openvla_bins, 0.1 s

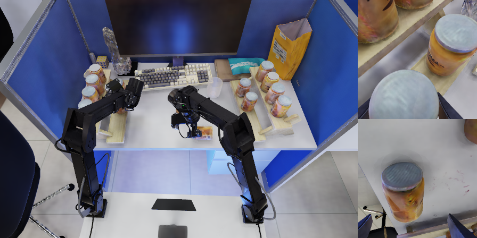R 88 29 985, 32 41 85, 3 -91 42, 87. L -291 -90 1039, -55 -11 83, 71 -57 40, 63. Camera 925, 1 -56 -83

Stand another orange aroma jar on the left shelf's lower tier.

128 128 128 128 127 128 255 128 128 128 129 128 129 65
